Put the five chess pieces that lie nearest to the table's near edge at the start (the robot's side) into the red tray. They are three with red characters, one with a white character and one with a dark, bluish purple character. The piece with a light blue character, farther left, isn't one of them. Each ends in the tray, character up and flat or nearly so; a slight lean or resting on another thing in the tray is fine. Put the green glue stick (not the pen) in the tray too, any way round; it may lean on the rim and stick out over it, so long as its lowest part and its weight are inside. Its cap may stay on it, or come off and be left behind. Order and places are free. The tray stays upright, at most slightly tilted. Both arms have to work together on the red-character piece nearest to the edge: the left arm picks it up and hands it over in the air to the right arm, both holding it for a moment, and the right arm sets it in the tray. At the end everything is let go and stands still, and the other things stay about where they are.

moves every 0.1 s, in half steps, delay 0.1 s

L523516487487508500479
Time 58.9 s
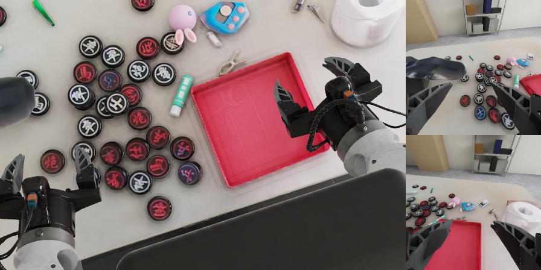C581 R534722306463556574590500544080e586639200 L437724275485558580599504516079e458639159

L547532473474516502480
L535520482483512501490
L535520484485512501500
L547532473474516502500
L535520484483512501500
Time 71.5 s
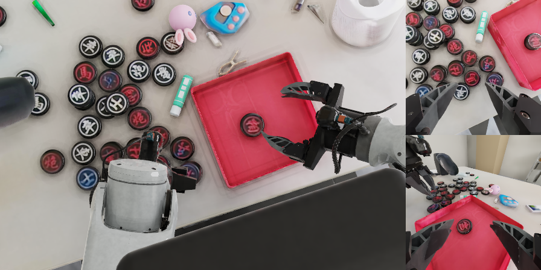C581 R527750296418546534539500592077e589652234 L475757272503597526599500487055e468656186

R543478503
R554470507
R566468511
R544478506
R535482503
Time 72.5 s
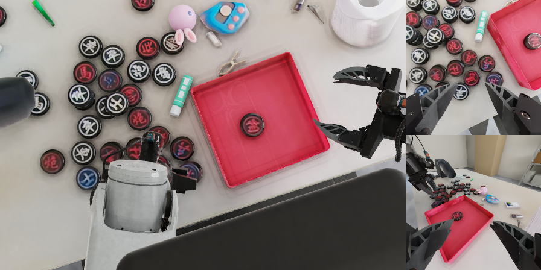C581 R546739299419547534539500592078e602642232 L475757271503597526599500487055e470656185

R515492501
R514492502
R512494502
R512494502
R512492502
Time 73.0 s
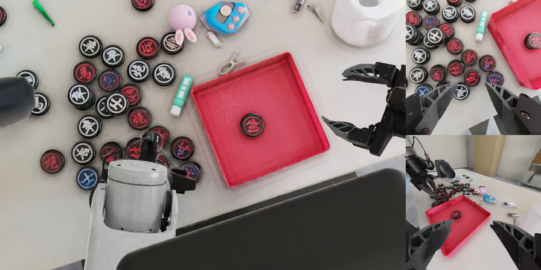C581 R549737299419547534539500592078e604641232 L475757271503597526599500487055e471656185

R510494501 Le515498501
R506496502 Le515498501
hold
hold
hold
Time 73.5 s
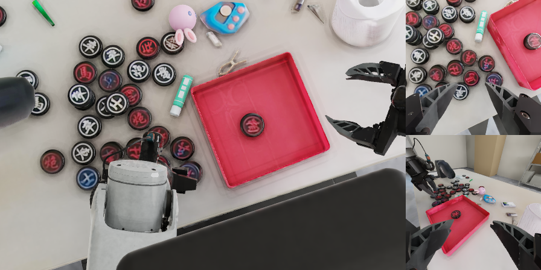C581 R551736299419547534539500592078e604640232 L475757271504597526599500487055e472655186

hold
hold
hold
hold
L501518504
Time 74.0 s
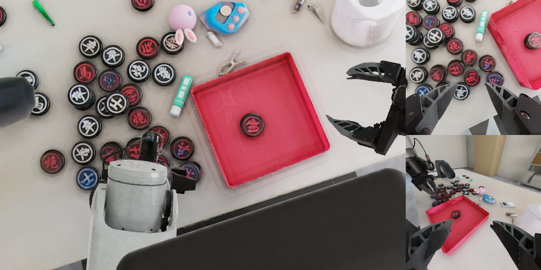C581 R551736300419547534539500592078e605640232 L475757271503597526599500487055e472655186

L499538508
L497536510
L497528510
L499518510
L498510508
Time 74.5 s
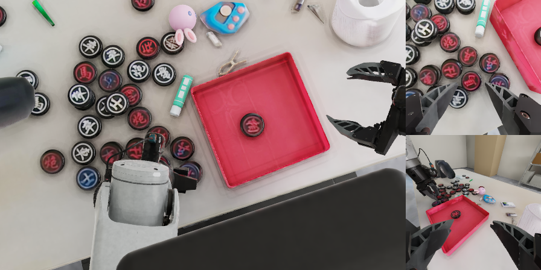C581 R551736300419547534539500592078e605640232 L475765272503597525599500487055e473657190

L500504506502500501476
L501500504502500501476
L501478504500500500487
L501458504500500500490
L501434504502500501490e514486471
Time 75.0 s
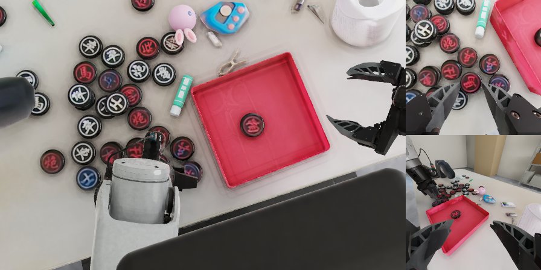C581 R551736300419547534539500592078e605640232 L476763273503597525599500487042e473657190

L497418501502500501490e515484465
L501446504
L501482504
hold
hold
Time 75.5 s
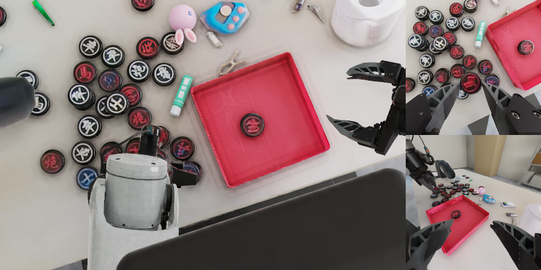C581 R551736300419547534539500592078e605640232 L475752273503596526599500487042e474655185

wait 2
L515500513500516500490
L531498527500532500490
L536498537500538500490
L538498540500538500490
L536500539501538503490e468516546
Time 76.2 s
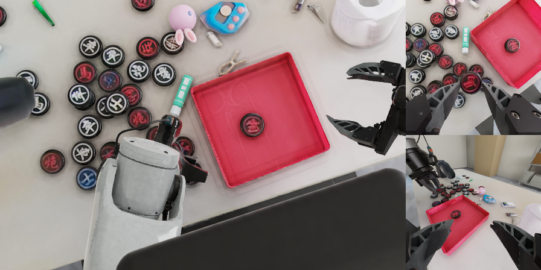C581 R551736300419547534539500592078e605640232 L482752278510597524594499466042e467657190

L536500539501540503490e474514548
L538502538500538500490
L534502538502538501490
L534504538502538501490
L534504538502538501490
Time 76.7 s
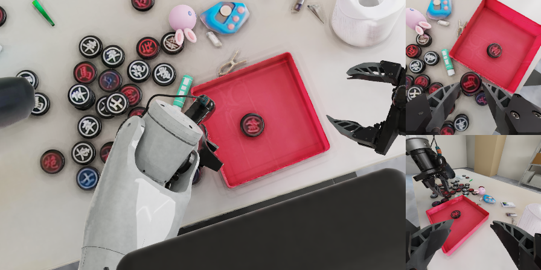C581 R551736300419547534539500592078e605640232 L493752286517597519577499436042e460661203

L534506538502540501490
L533508536501540503490e502500564
L530512537501538503490e511498564
L539514536501536498490
L531520535500538500490
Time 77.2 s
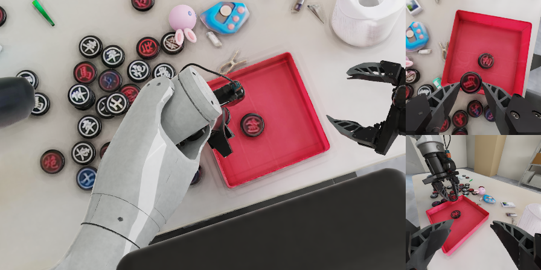C581 R551736300419547534539500592078e605640232 L502754294523596513549500413042e458661219

L529524533499538502490
L521532526501538503490
L513540517499538502490
L499536508499520502490
L493522508
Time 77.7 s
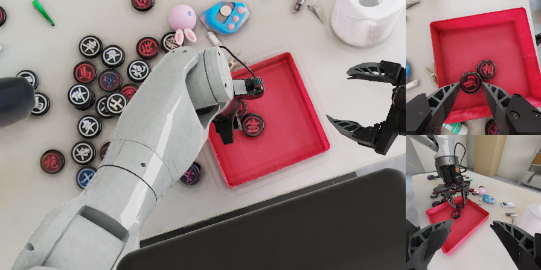C581 R551736300419547534539500592078e605640232 L509762300526596505518500402042e462657236

L497512501
L501504504
L503500505500500500514
L501500504500500500512
L501498504501500498508
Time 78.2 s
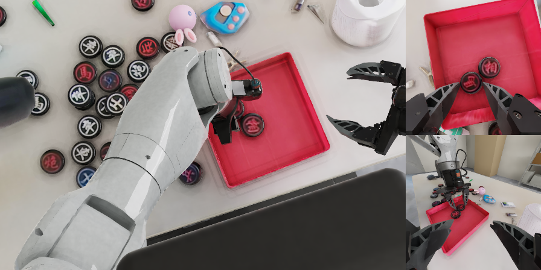C581 R551736300419547534539500592078e605640232 L509765300525597504517500401049e463656238

L499498504
L501498504
hold
L499480502
L500460500
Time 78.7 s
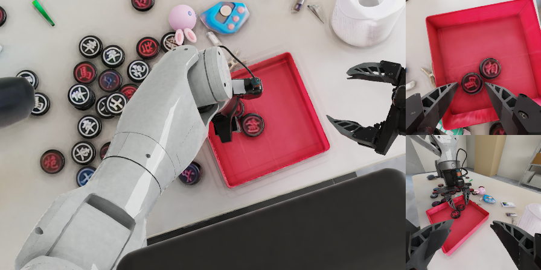C581 R551736300419547534539500592078e605640232 L509764301526597504517500401053e462657237

L488436477500500500512
L477420453500500500512
L486452466502502501506
L503484490
L503498497
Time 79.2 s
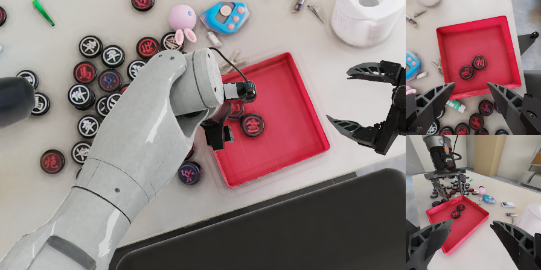C581 R551736300419547534539500592078e605640232 L505751295525597505517500402064e452659227

hold
L501502496
L501502496
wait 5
L481502475500514500491
L463504452500530500491
L467504464500522500495
L473502466500522500500
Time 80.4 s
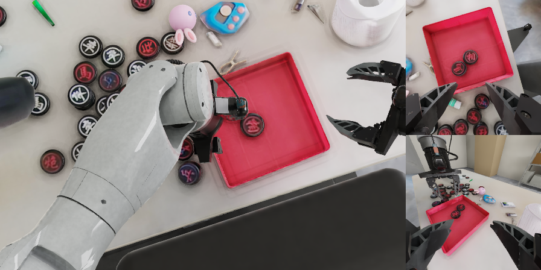C581 R551736300419547534539500592078e605640232 L501751289525597501505500400057e447659225

L467504453501532498500
L469506465500522500500
L476506469500520500500
L481504469501524498500
L469508465500522500500
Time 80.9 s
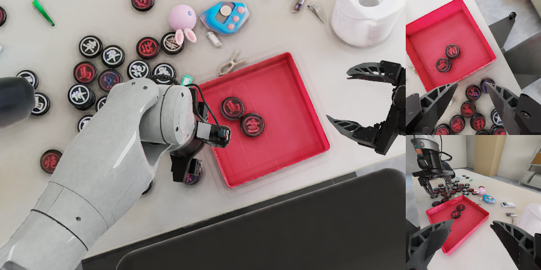C581 R551736300419547534539500592078e605640232 L494753280526596496483500401056e439658221

L483504480502514501500
L490508484502512501500
L494510486500514500500
L490512486500512500500
L490510491500508500500
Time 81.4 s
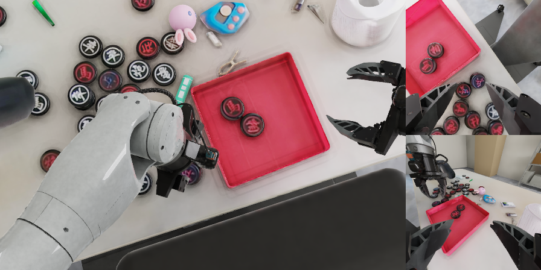C581 R551736300419547534539500592078e605640232 L491755274525596492470500405056e435657219

L489508494502506501500
L492506498502508501500
L493506496500508500500
L493504496500506500500
L493506496502506501500
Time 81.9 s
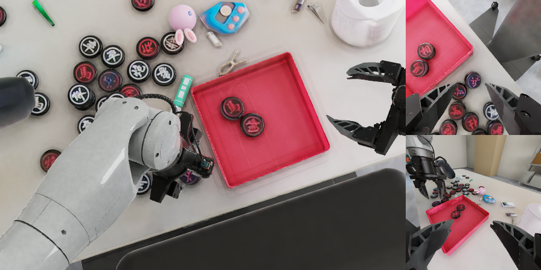C581 R551736300419547534539500592078e605640232 L489757271524596490464500407056e434657219

L494504500
hold
L497500503
L499500504
L499498504
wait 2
